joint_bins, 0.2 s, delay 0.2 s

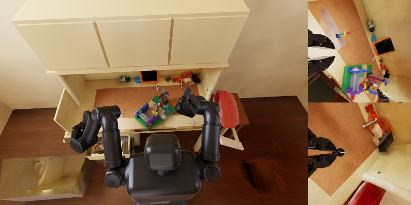R joints 54 -172 -17 -102 166 -32 -31, 603 -269 83, 56 -40 -72, -58 -82 0, 5. L joints 50 178 -49 -137 -162 -81 -92, 409 372 201, 66 -49 -57, -60 -80 0, 16. Camera -165 36 1249, 55 -2 -83, -5 -100 -1

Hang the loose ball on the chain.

128 128 128 128 128 128 128 0 128 128 128 128 128 128 128 47
